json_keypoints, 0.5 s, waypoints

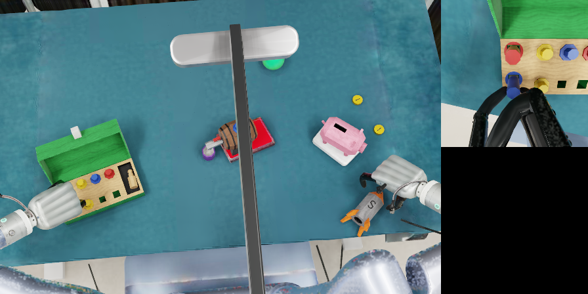R 259 -378 60, -24 31 -92, 77 63 1, 66, tips -14 84 132, -24 138 147, -25 78 85, -39 80 71, -56 81 63. L 305 366 62, 0 0 -100, 29 -96 0, 17, tips 29 95 117, 53 114 138, 40 78 77, 54 79 64, 69 81 54. Camera -60 29 1331, 35 -3 -94, -9 -100 0
{"right": {"points": [287.9, -415.0, 170.6, 225.8, -405.1, 59.8, 292.3, -350.7, 60.7], "thumb": [-13.6, 83.5, 132.1], "index": [-23.9, 137.7, 146.7], "middle": [-24.5, 78.0, 84.7], "ring": [-39.0, 79.9, 70.7], "little": [-56.3, 80.7, 62.9]}, "left": {"points": [304.7, 365.4, 181.8, 309.8, 348.2, 61.8, 299.3, 383.3, 61.9], "thumb": [29.4, 94.8, 117.1], "index": [53.4, 113.5, 138.5], "middle": [40.0, 78.0, 77.0], "ring": [53.9, 78.9, 64.4], "little": [69.1, 81.3, 53.7]}}

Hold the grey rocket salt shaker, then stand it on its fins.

{"right": {"points": [281.3, -411.0, 155.4, 222.9, -408.2, 42.7, 284.6, -352.9, 42.6], "thumb": [-13.5, 83.8, 131.8], "index": [-23.9, 138.1, 146.7], "middle": [-24.5, 78.0, 84.6]}, "left": {"points": [304.7, 365.4, 181.8, 307.4, 356.2, 61.8, 301.6, 375.3, 61.9], "thumb": [29.5, 94.7, 117.3], "middle": [39.9, 78.1, 76.8]}}
